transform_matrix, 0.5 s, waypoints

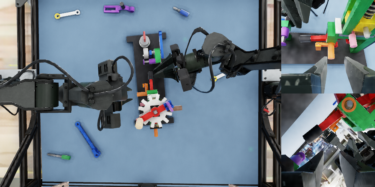R 60 -35 110, -27 94 -18, -68 -5 73, 22. L -12 59 142, -3 -67 -75, -99 -7 11, 25. Camera 4 2 697, -2 3 -100, 0 -100 -3
right matrix: -0.683 -0.677 -0.275 0.060 -0.326 -0.054 0.944 -0.035 -0.653 0.734 -0.184 0.110; gripper: 0.022
left matrix: 0.126 -0.991 -0.034 -0.012 -0.743 -0.071 -0.666 0.059 0.658 0.109 -0.745 0.142; gripper: 0.025

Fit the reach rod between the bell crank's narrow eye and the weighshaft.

right matrix: -0.679 -0.681 -0.276 0.064 -0.328 -0.055 0.943 -0.048 -0.657 0.730 -0.186 0.111; gripper: 0.021
left matrix: 0.126 -0.991 -0.034 -0.012 -0.743 -0.071 -0.666 0.059 0.657 0.109 -0.745 0.142
